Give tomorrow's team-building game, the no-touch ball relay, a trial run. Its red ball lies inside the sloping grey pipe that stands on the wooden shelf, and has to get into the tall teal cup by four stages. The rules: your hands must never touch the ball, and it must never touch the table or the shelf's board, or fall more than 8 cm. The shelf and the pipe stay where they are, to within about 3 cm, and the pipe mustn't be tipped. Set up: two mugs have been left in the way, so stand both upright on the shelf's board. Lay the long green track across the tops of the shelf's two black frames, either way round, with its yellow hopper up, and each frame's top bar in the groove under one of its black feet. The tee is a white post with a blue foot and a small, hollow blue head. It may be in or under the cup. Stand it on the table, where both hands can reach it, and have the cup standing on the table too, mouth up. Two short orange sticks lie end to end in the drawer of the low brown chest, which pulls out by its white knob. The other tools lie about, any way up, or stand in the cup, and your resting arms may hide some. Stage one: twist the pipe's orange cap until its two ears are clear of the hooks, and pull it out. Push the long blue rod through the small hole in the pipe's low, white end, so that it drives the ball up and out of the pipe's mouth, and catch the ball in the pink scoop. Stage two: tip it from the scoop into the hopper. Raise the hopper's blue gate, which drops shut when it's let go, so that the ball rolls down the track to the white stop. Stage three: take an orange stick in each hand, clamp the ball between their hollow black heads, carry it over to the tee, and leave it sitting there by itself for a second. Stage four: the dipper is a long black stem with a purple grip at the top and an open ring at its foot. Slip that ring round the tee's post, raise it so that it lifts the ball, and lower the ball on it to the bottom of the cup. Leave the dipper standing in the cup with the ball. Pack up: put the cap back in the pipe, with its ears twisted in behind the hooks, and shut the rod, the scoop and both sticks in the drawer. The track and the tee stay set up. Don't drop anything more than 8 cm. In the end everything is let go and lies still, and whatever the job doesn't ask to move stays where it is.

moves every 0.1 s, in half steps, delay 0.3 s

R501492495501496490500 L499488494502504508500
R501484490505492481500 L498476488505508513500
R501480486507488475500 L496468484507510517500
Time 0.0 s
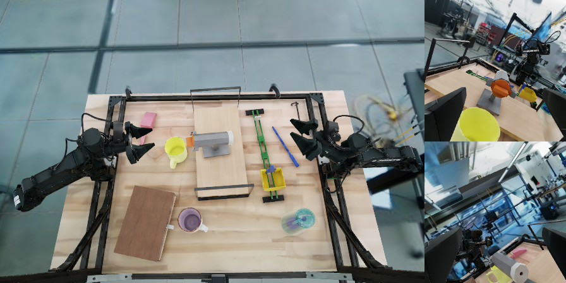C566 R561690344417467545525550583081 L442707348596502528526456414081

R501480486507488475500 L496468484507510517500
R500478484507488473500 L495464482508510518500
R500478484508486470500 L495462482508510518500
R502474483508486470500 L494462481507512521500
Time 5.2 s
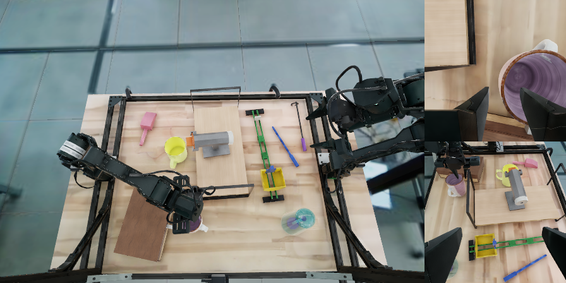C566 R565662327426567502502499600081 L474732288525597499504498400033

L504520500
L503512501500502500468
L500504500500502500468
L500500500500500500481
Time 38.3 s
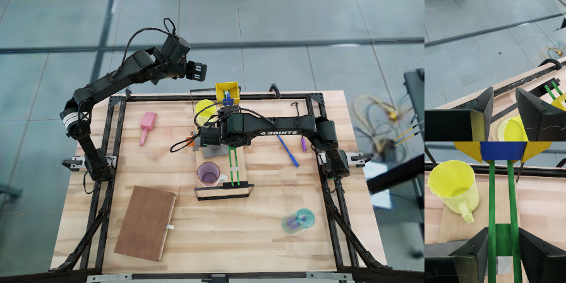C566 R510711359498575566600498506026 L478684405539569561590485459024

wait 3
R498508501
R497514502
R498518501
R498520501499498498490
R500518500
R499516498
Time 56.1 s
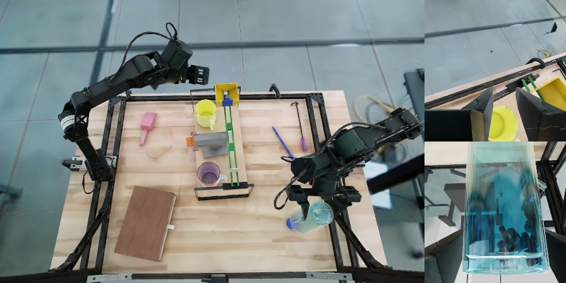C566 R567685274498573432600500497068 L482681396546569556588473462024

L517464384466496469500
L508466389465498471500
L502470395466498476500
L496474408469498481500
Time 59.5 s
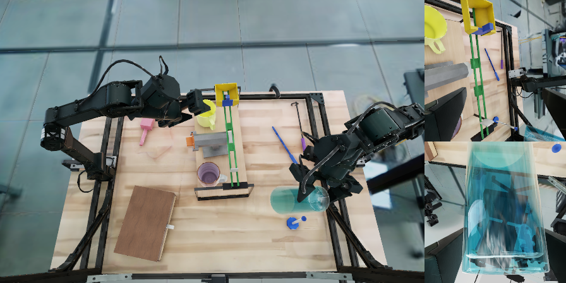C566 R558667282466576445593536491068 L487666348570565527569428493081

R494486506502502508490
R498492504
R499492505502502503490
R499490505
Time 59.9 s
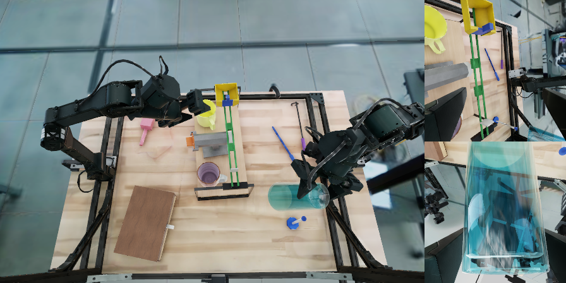C566 R557664283461576447591540491068 L487666348570565527569428493081

R496488505501502506490
R498492504
R498492504503502505490
R499490505
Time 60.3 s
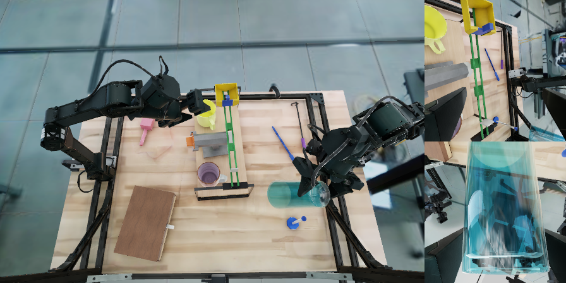C566 R557662284459575448590543491068 L487666348570565527569428493081

R497490506502502503490
R496492505500502504490
R498492504
R499492505502502503490
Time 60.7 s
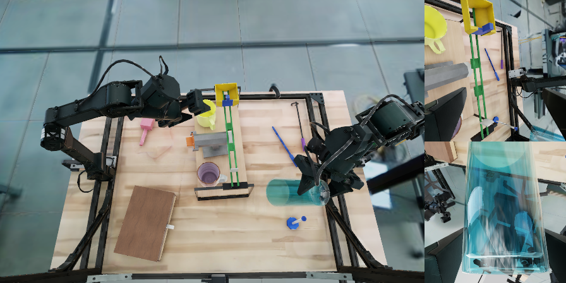C566 R557660285456575450589545490068 L487666348570565527569428493081

R500490504503502505490
R499490503
R496492505500502504490
R498494504
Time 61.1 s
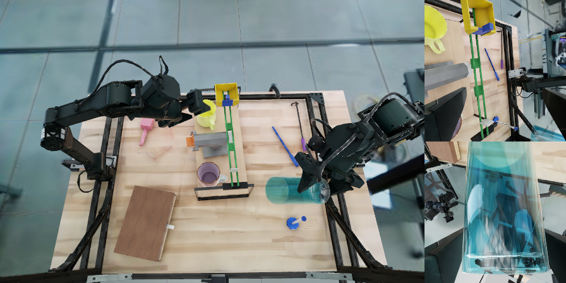C566 R556659285454574451588547490068 L487666348570565527569428493081

hold
hold
hold
hold
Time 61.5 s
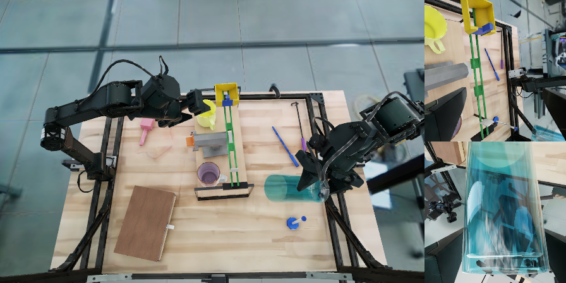C566 R556658286452574452586549489068 L487666348570565527569428493081

R492500502503500501490
R474506508510504506490
R450514522518510511490
R428522534529514514490
R407526546537518516490
R396528560544520516490
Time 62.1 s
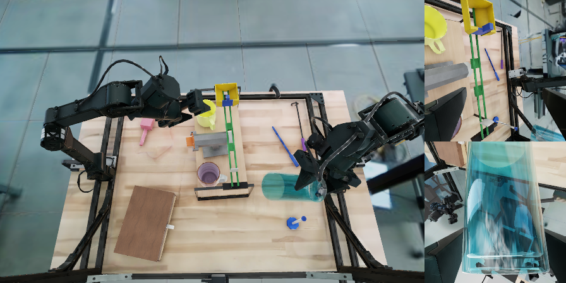C566 R553659287450574456585552490068 L487666348570565527569428493081

R389532575551522517490
R388532587557524516490
R392532596562526511490
R400532603564528507490
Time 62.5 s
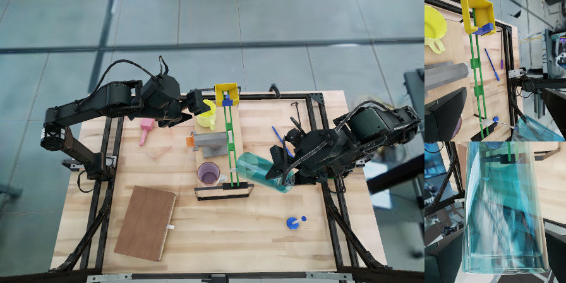C566 R535664296438576482578562496068 L487666348570565527569428493081

R412528608564528503490
R425526610562528499490
R437522607560528496490
R450520598557526491490
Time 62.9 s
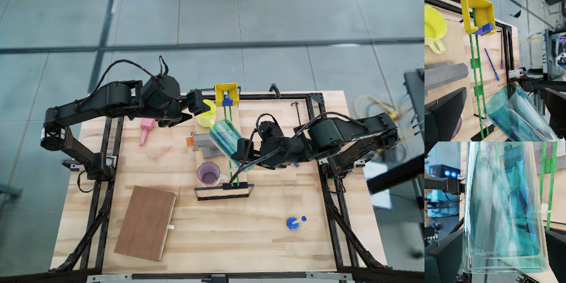C566 R512673317434568531574566513068 L487666348570565527569428493081

R463516588551526489490
R475512574542522490490
R484508560533518490490
R490508543526514492490
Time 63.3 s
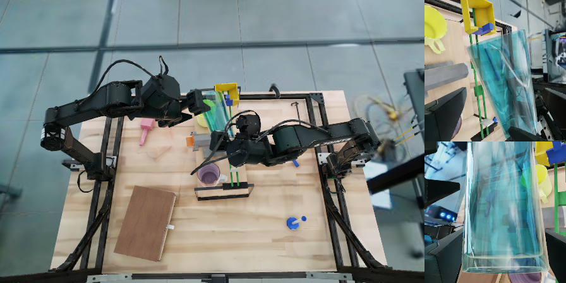C566 R501678334444554562580556524068 L487666348570565527569428493081

R494504526516510496490
R499500510506504499490
hold
hold
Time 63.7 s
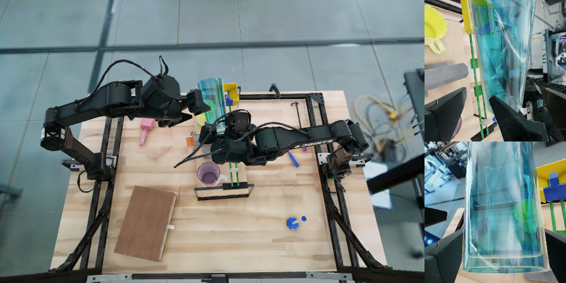C566 R497680346455541579586545526068 L487666348570565527569428493081

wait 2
L508506502
L516512504
L522516506
L524518505
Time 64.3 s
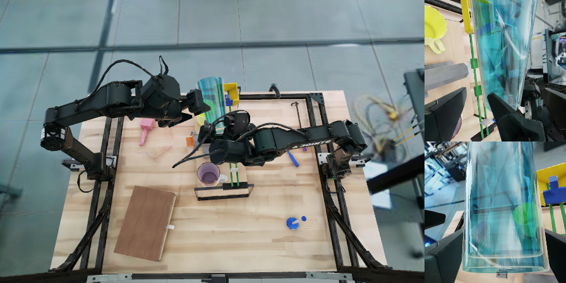C566 R497680346455541580586544526068 L487666348570565527569428493081

L522518506
L519516505
L514510504
L512510505
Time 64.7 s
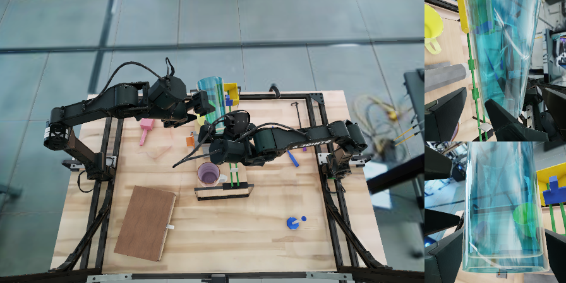C566 R497680346455541580586544526068 L491669349570565527569428493081

L513512506
L514512504
L508508502
L506508503
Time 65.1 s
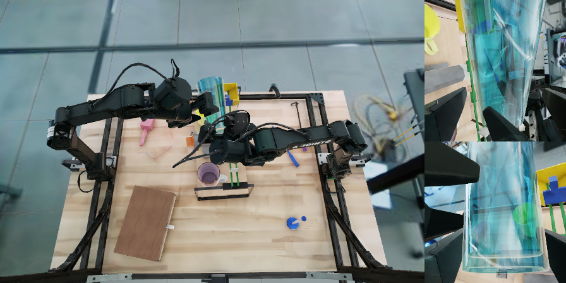C566 R497680346455541580586544526068 L494671350570565527569428493081

L508508502
L511510503
L509510504
L506506503
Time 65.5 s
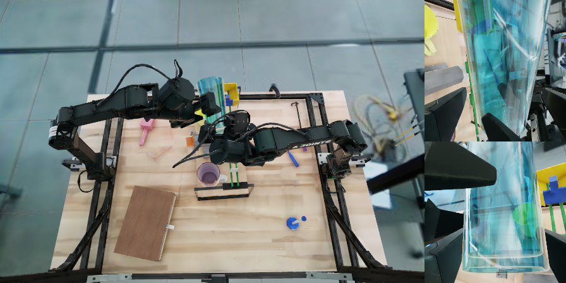C566 R497680346455541580586544526068 L495672351570565527569428493081

L505506501
L508508502
L508508502
L509508504
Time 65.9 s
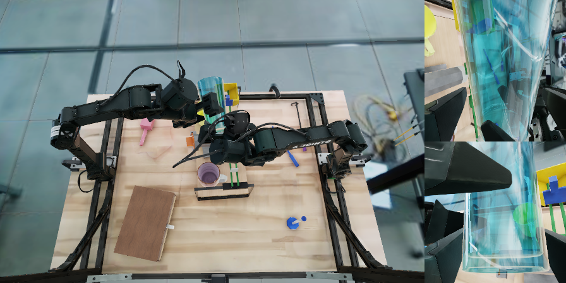C566 R497680346455541580586544526068 L497674351570566527569428493081

L508508502
L505506501
L505506501
L506508503
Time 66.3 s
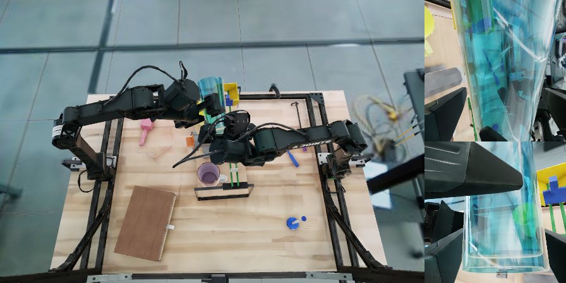C566 R497680346455541580586544526068 L498675352570566527569428493081

L508508502
L506508503
L504504502500498500460
L503502501500500500460
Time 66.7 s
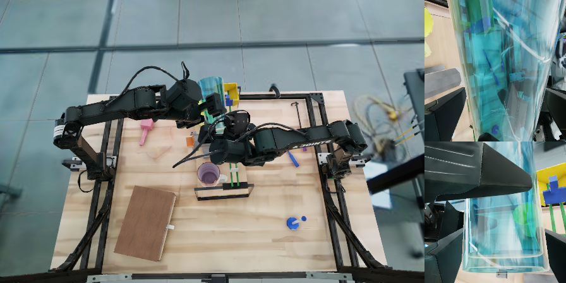C566 R497680346455541580586544526068 L499676352570566527569428493081

L502500499499500498460
L501502502500500500460
L500500500500500500460
hold
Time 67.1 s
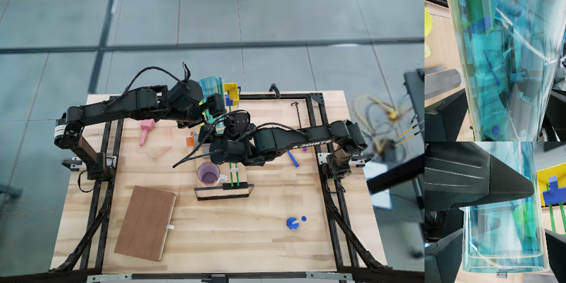C566 R498680346455541580586544526068 L500677353570566527569428493072

hold
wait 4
R500500500500500500514
R498502501500500500514
R500500500500500500512
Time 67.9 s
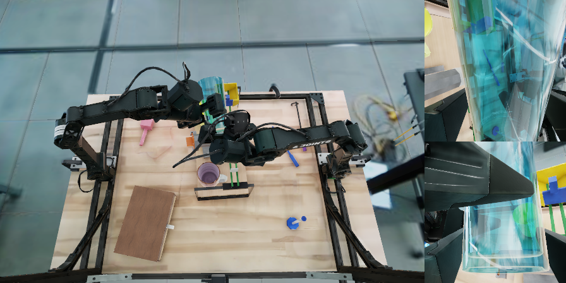C566 R498680346455541580586544526068 L500677353570565527569428493072

hold
hold
hold
hold
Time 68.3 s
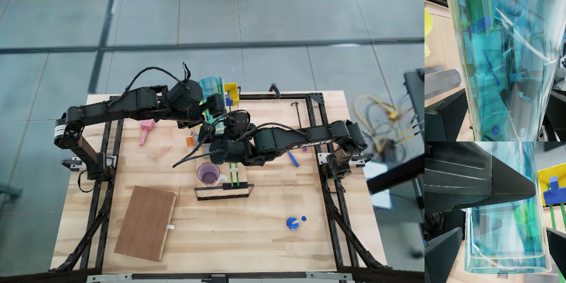C566 R497680346455541580586545526080 L500677353570566527569428493072

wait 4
R506494490
R519482464
R532472447
R529476454
R514488480
hold
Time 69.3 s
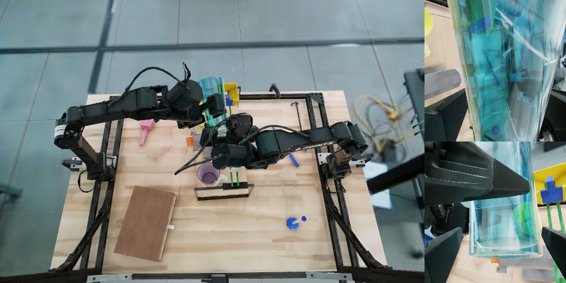C566 R500678341455541580586544526080 L500677353570566527569428493072

hold
hold
hold
R502496496
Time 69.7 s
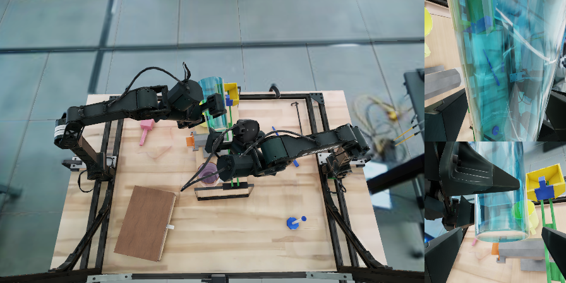C566 R503675337455540580586545526080 L500677353570566527569428493072

R507490492501498502500
R516478479501496506500
R523470468502494508500
R539450455500492512500
R550438446502490515500
R562430444501486518500
